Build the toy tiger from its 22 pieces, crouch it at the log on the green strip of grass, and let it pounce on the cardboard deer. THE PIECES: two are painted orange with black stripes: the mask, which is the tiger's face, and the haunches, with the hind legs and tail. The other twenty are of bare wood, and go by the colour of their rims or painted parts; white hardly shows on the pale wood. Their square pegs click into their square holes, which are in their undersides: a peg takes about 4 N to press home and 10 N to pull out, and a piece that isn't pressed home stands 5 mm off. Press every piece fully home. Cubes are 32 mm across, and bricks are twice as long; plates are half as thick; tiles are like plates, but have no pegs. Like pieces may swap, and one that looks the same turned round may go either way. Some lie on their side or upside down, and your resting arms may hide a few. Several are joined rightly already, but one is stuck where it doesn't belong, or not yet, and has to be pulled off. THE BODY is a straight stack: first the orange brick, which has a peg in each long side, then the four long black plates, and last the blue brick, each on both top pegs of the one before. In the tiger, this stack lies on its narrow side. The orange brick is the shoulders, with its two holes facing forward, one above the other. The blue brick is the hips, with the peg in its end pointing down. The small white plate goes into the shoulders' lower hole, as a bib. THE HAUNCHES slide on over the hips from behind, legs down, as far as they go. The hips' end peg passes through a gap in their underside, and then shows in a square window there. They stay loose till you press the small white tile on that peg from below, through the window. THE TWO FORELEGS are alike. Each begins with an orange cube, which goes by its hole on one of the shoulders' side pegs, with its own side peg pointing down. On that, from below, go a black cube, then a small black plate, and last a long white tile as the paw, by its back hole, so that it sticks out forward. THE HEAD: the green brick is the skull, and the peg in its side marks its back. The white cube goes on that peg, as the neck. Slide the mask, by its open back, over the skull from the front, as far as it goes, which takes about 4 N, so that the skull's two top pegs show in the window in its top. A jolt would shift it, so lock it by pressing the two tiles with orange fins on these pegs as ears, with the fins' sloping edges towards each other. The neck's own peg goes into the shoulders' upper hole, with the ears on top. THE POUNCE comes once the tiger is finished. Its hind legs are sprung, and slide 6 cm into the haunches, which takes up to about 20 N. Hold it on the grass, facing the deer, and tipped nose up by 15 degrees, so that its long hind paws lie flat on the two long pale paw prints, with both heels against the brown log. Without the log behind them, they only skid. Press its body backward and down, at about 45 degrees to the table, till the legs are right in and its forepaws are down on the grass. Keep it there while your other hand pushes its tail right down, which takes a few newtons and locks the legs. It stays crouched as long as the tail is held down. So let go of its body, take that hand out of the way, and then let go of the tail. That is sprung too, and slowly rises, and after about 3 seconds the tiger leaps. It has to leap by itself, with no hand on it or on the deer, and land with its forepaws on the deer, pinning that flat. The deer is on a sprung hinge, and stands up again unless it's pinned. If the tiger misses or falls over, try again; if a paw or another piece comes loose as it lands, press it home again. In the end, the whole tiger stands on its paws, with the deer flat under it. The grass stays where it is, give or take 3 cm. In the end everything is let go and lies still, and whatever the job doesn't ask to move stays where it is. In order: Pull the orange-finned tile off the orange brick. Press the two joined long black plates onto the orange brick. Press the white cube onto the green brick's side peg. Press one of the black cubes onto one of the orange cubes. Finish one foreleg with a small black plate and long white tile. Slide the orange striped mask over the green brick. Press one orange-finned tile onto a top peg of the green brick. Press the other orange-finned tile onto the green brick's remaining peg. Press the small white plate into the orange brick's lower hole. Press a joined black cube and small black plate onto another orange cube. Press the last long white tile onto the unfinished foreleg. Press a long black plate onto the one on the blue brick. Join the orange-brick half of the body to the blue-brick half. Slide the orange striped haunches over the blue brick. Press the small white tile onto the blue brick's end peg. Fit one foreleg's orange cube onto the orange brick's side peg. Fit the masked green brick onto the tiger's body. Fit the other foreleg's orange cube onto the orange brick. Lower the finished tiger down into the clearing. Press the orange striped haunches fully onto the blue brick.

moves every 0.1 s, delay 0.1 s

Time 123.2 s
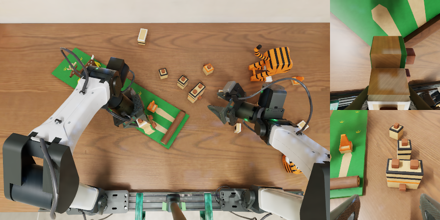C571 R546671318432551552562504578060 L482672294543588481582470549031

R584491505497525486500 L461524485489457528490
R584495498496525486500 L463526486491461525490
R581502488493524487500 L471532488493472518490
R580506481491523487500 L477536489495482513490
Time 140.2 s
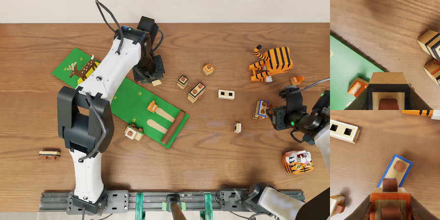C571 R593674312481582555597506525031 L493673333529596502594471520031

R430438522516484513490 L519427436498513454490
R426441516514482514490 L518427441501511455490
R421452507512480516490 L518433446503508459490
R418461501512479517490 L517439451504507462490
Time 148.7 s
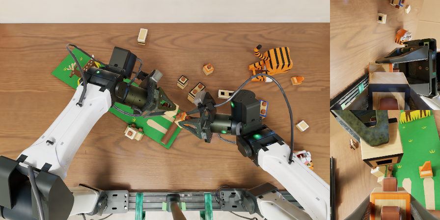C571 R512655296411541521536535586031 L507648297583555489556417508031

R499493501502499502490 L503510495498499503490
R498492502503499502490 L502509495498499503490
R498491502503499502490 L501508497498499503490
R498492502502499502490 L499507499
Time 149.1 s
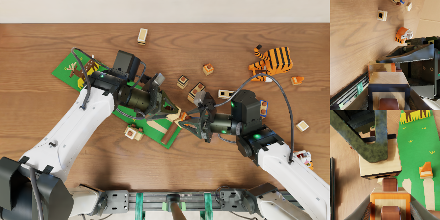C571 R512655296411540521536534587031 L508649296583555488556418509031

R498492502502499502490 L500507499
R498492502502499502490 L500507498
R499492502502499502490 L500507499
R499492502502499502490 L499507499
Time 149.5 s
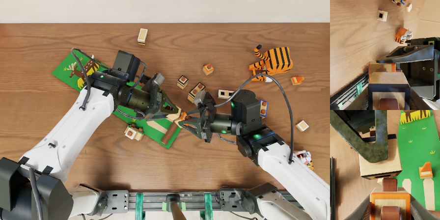C571 R512655296411540521536534587031 L508649296583555488556418510031

R499492502 L499507499
R499492502 L500507498
R498492502 L500507499
R499492502 L500507499
R499492502 L500507499
R498492502 L500507499
R499492502 L500507499
R499492502 L500507498
R499492502 L500507498
R498492502503499501490 L500505498
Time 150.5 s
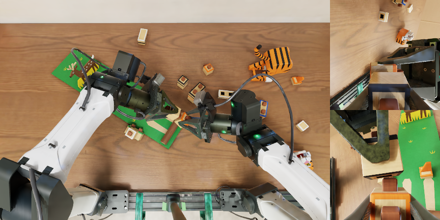C571 R512655295411540521536535587031 L508649296582556489557418510031

R498492502503499502490 L500505498
R499492502503499501490 L500504498
R500495503502500500490 L501501497501503505490
R501498505502502499490 L503498497502505509490
R501497505 L504496499505506512490
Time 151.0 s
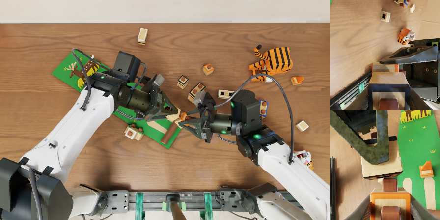C571 R512655295411540520536536586031 L507650295579560488561422511031

R501497506503502500490 L506495503508507513490
R501498506503502499490 L506497505508508513490
R502498506502502499490 L507497505507508513490
R501497506503502499490 L507499503505507508490
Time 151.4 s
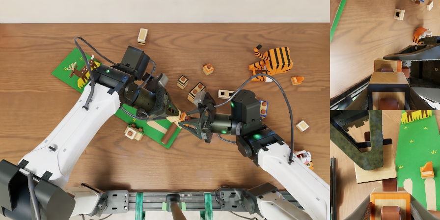C571 R512655295411540520535535587031 L508649294569571487572431504031

R501495507503502500490 L508500501503506503490
R499490505504500501490 L505505504501504502490
R497486503505499502490 L502510506500503503490
R496481502506497503490 L500515508499502504490
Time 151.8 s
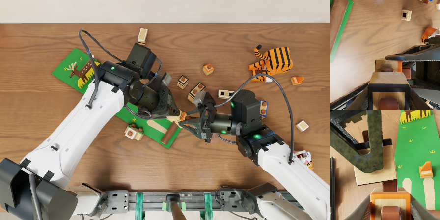C571 R512655296411541521536535586031 L508649295564576488576435499031

R494477500507496505490 L497519509499501506490
R493473499508495506490 L495523509499500507490
R492469498509493507490 L492526510499500509490
R492469498509493507490 L492525509496501506490
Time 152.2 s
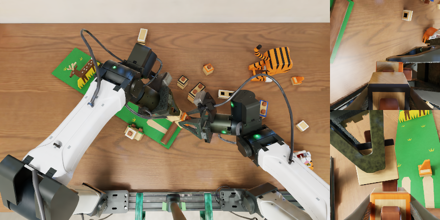C571 R512655296412541522537535586031 L508650295564576488577436499031

R492469498509493507490 L492525508493502503490
R491468498509493507490 L493524508491503501490
R491468498509493507490 L493523507490504499490
R493472499508494506490 L495520506490504497490
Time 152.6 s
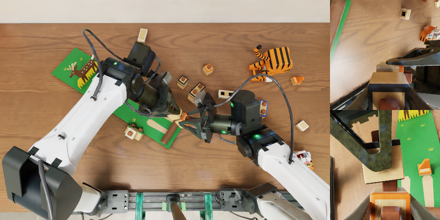C571 R513656296412542522538535586031 L508651296567573483574433501031

R494476501508495506490 L497516504491505495490
R496483503506498504490 L503508499493505495490
R499491506504500501490 L509500494496506494490
R499489507505500502490 L510503492496505497490
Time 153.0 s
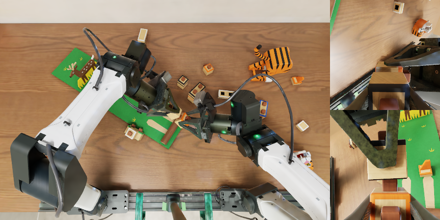C571 R512655295411541521537535586031 L508651297571566477569427503031

R498485508506500502490 L511505491495505497490
R496479509508500503490 L513508487494505497490
R495473511511499504490 L516510483492506498490
R494466513513499505490 L517513478490507498490
R492459514515498506490 L519515473489508498490
R492459513515498506490 L519515474489508498490
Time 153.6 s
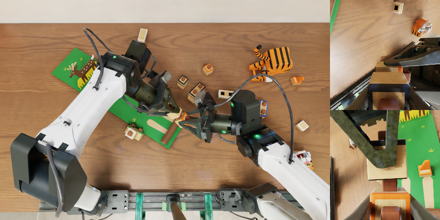C571 R513655296412541522538535586031 L509651297571566478568427502031

R492459513515498506490 L518515473488508499490
R494471509511498505490 L514511480491506498490
R497483506506499503490 L511506487493505498490
R499493503503499501490 L508503492495503498490
R501503500499500500490 L506500498498502497490
R502505499498500499490 L505499499498502497490
R502507498 L504497501498501497490
R502507498 L504498501498501497490
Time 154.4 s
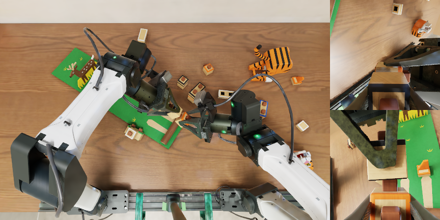C571 R513655296412541522537535586031 L509651297572566478568427502031

R503508500 L503498501
R503510500497502498490 L502498503
R503510500497502498490 L502498503
R504510500497502497490 L502499503
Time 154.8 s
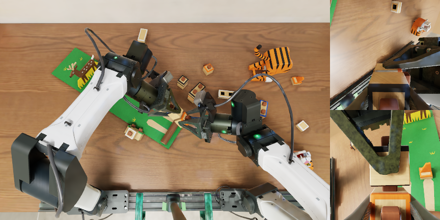C571 R512654296411540521536534587031 L509651297572566477568426502031

R504511500496502497490 L502499503
R504510500497502497490 L502499503
R504510500497502497490 L502499503
R503510500497502497490 L502499503
R503510500497502498490 L502498503
R504510500497502498490 L501498503
R504510500497502498490 L501497504
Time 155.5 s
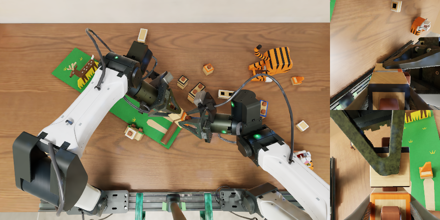C571 R512655295411540521536534587031 L509651296572565476567426503031

R503510500497502498490 L501497504
R503510500497502498490 L501497504
R504510500497502498490 L501497504
R504510500497502498490 L501497504
R503510500497502498490 L501497504
R503510500497502498490 L501497503
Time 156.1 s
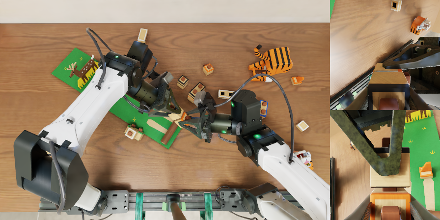C571 R512655295411540521536534587031 L509651296572565475567426503031

R503510500497502498490 L500497502
R503510500497502498490 L500497502
R503510500497502498490 L501497502
R503509500497502498490 L501498502
R503509500497502498490 L500498502
R503509499497502498490 L500498502
R503509499497502498490 L500497502
R501502501500501499490 L504507496499502500490
R499495503502500500490 L508516491498503500490
R498492504503500501490 L509517488497503500490
R497489503503499502490 L508517484496503501490
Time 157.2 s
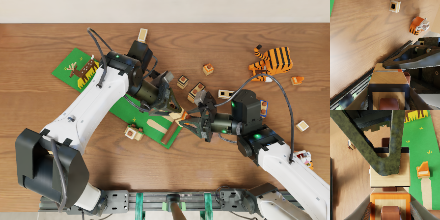C571 R513655296412541523538534586031 L510652297573564475566425502031

R494478504506497504490 L509520478493504503490
R491467507510497506490 L511522472491506504490
R490463507511496507490 L511523470490506504490
R490460508512496507490 L511523469489506504490
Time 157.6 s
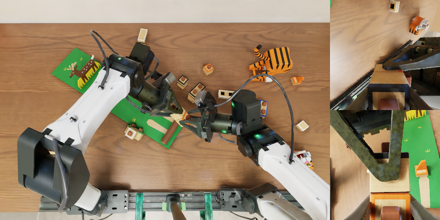C571 R513655297412542523539533586031 L511653297573563475565424501031

R489460507512496508490 L511523469489506505490
R489460507511496508490 L511522469489506505490
R492470505508496506490 L509519475491504504490
R493479503505497505490 L506515481493503503490
R497491500501498503490 L503511487496501503490
R500504496497499501490 L500506495498499502490
R500506496496500500490 L499505496
R501508495495500500490 L498504498499499502490
R501508495495500500490 L498504498
R501508495496500500490 L498504497
R501508495495500500490 L498504497
R501508495495500500490 L498504497
R501508495495500500490 L498504497
R501508495496500500490 L498504497
R501508495496500500490 L498504497
R501507496496500500490 L498503498
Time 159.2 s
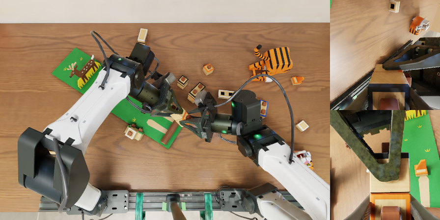C571 R513656296412542523539533586031 L511653297573563475565424501031

R501506497496500500490 L498502499
R501505497496500500490 L498502499
R500505497496500500490 L498502499
R500505497497500500490 L498502499
R500505497497500500490 L498502499
R501505497497500500490 L498502499
R501505498497500500490 L498501500
R500504498497500500490
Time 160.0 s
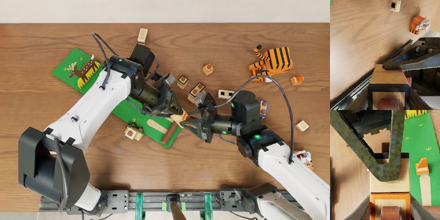C571 R513656296412542523539534586031 L511654296574563475565424502031

R500504497
R500504498
R500504498
R500504498
R500504498
R500504498
R500504498
R501504498
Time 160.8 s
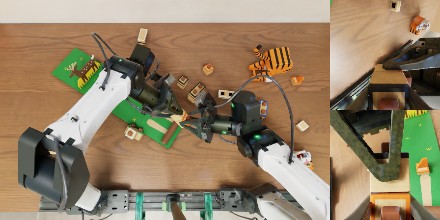C571 R513656296412542523539534586031 L511654296573563475566425503031

R501504498
R501504498 L499500500501500501529
R500504498 L499500500501500500529
R501504499 L500499500500500500523
R501505499 L502497499
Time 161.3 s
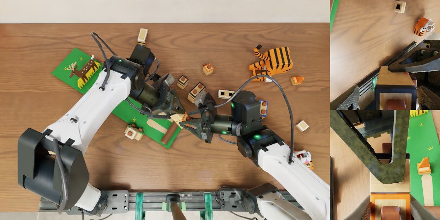C571 R513656296412542522538536585031 L510655296571566476568427502058

R501505500 L503495499499500497500
R501505500 L503495499499500496500
R501505500 L504494499499500496500
R501504500 L504494499499501496500
R501504500 L497488502499501496500
R501504500 L490482504500501496500
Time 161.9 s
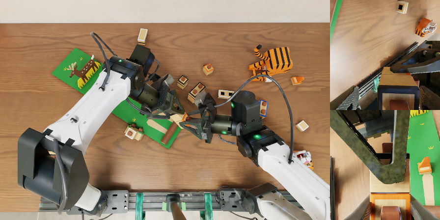C571 R513656295412542522538536585031 L510655296570567475569428503059

R501504500 L482481522507501497500
R501504500 L476483543515501498500
R501504500 L478503561522502502500
R501504500 L483527570525503507500
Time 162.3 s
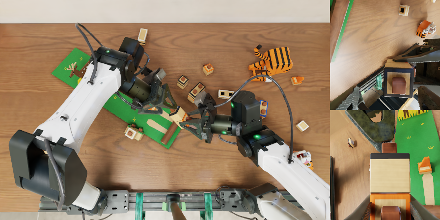C571 R513657295412542521538536585031 L503651301569570480571430500059

R501503500 L485541574525502511500
R501502501 L484542575525501514500
L480537578526499515500
L478535579526497515500
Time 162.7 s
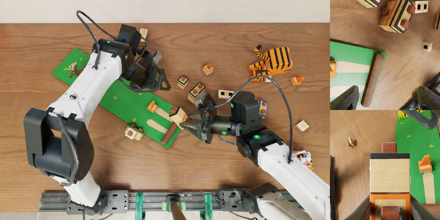C571 R513657295412542521538537585031 L498665327558581504580444479059

L474533580525495516500
L471533579524494517500
L467530580524493517500
L465528580524492518500
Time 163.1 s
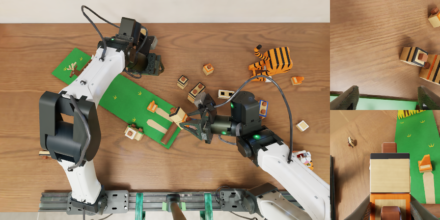C571 R513657295412542521538537585031 L491674353543584533590465472059

L462524576523490518500
L461522571522489518500
L462518562520489516500
L464516556518490515500
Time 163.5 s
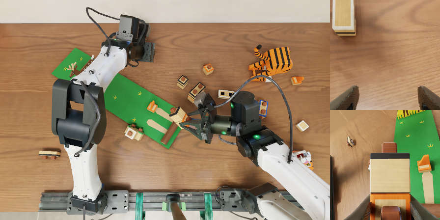C571 R513658295412543522539536585031 L482680373526578556596485476059

L472518546512493511500
L480522540508495508500
L489522531504498505500
L494520524502500503500
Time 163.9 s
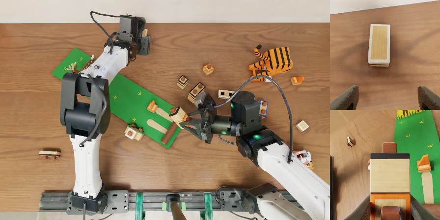C571 R513658295412543522539536585031 L475685386512572568599498484059

L496513517
L497508513
L497505510
L497506509
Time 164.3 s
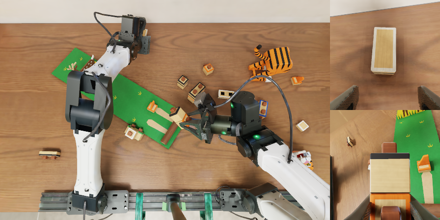C571 R513658295412543522539536585031 L474687389510571569599500485059

L497507508
L497507508
L497507508
L497507508
L497507508
L498507505
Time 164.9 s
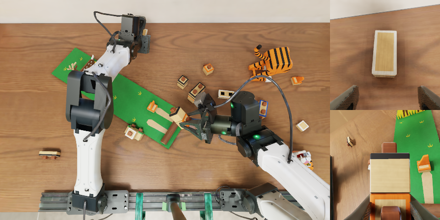C571 R513658295412543522539536585031 L474687390510571570599501485059

L499505503
L501502503
L502502503
L502502503
L501502503
L501502502
L501502502
L501503502
L501503502
L501503502
L501503502
L501503502
L501502502
